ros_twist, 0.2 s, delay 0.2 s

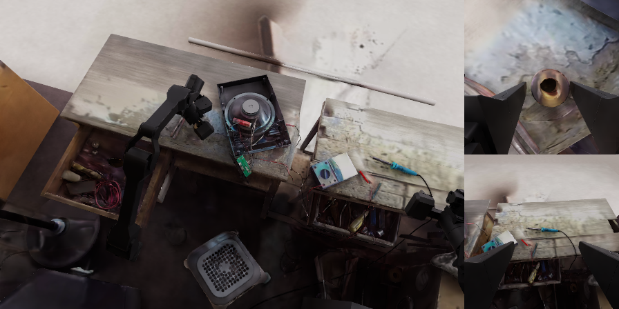R 354 -403 300, 79 0 -62, -1 -100 -1, 86. L 507 347 21, 14 -12 -98, -56 -83 2, 58. Camera -11 41 1062, 39 12 -91, 31 -95 0

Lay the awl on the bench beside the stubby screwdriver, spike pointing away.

right_twist: {linear: {x: 0.000, y: 0.000, z: 0.000}, angular: {x: 0.00, y: 0.00, z: 0.00}}
right_gripper: {position: 0.086}
left_twist: {linear: {x: -0.009, y: 0.006, z: 0.059}, angular: {x: 0.00, y: 0.00, z: 0.00}}
left_gripper: {position: 0.058}
